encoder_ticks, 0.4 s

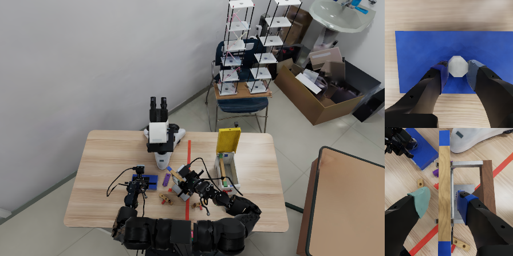R joints 35 32 -57 120 42 -19 -56, 275 31 240, 47 53 -71, 74 -67 0, 31. L joints -13 -30 14 71 -32 4 45, 324 256 46, 47 0 -88, 0 -100 0, 20. Camera -104 -26 1325, 52 1 -85, 3 -100 1
2450,2414,1405,3412,2521,1827,1406,31,1903,1705,2202,2856,1682,2095,2560,20

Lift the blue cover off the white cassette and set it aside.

2450,2414,1405,3412,2521,1827,1406,32,1916,1688,2188,2909,1671,2108,2601,8
